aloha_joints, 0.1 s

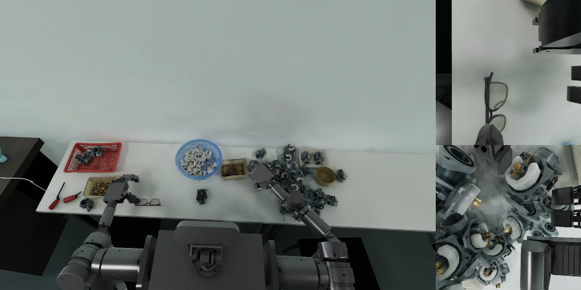R joints -83 71 -130 92 111 1 47, 560 -257 51, 38 -27 -88, -91 -26 -32, 68, tips -60 -54 144, -78 -132 144, -54 -150 141, -6 -90 64. L joints -56 -87 -133 117 -100 -37 -116, 395 452 90, 2 -46 -89, 88 42 -20, 108, tips -60 57 144, -85 177 130, -65 205 125, -11 105 33. Camera -96 -32 1284, 57 3 -82, 4 -100 0
[-0.982, -1.521, -2.323, 2.050, -1.742, -0.639, -2.022, 0.84, -0.060, 0.057, 0.144, -0.085, 0.177, 0.130, -0.065, 0.205, 0.125, -0.011, 0.105, 0.033, -1.455, 1.239, -2.268, 1.613, 1.938, 0.019, 0.824, 0.55, -0.060, -0.054, 0.144, -0.078, -0.132, 0.144, -0.054, -0.150, 0.141, -0.006, -0.090, 0.064]

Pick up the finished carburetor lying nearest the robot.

[-0.982, -1.521, -2.323, 2.050, -1.742, -0.639, -2.022, 0.86, -0.060, 0.057, 0.144, -0.085, 0.176, 0.130, -0.065, 0.204, 0.126, -0.011, 0.105, 0.032, -1.426, 1.239, -2.298, 1.565, 1.980, 0.022, 0.782, 0.57, -0.061, -0.055, 0.144, -0.078, -0.132, 0.143, -0.054, -0.149, 0.141, -0.006, -0.090, 0.064]
